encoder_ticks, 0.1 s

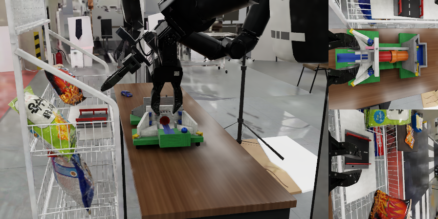R joints -26 -4 -3 -97 -10 69 -9, 648 -271 135, 76 -7 -65, -9 -100 0, 30. L joints -88 29 -103 -90 39 44 -46, 476 38 122, -3 -29 -96, -99 10 0, 39. Camera 698 1046 438, -20 -94 -29, -98 21 0
1752,2007,2015,948,1933,2833,1950,30,1042,2373,876,1026,2491,2552,1523,39

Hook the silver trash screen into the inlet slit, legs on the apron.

1752,2007,2015,948,1933,2833,1950,29,1051,2379,882,1029,2496,2536,1528,20
